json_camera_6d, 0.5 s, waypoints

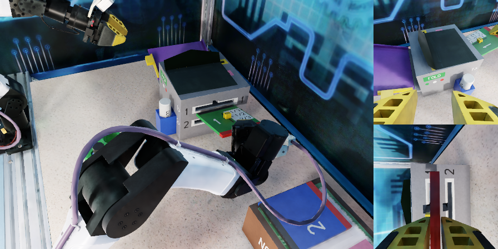R 141 9 783, 5 -46 88, 5 89 46, 8. L -174 -239 842, 90 30 32, 4 67 -74, 33. Camera 658, 3 -74 -67
{"right": {"position": [0.141, 0.009, 0.783], "rotation": [0.997, -0.015, -0.070, 0.046, 0.886, 0.462], "gripper": 0.008}, "left": {"position": [-0.174, -0.239, 0.842], "rotation": [0.443, -0.675, -0.591, 0.040, 0.673, -0.739], "gripper": 0.033}}

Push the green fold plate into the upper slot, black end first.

{"right": {"position": [0.141, 0.002, 0.776], "rotation": [0.996, -0.024, -0.084, 0.061, 0.882, 0.468], "gripper": 0.000}, "left": {"position": [-0.174, -0.238, 0.842], "rotation": [0.453, -0.670, -0.588, 0.043, 0.675, -0.736], "gripper": 0.034}}
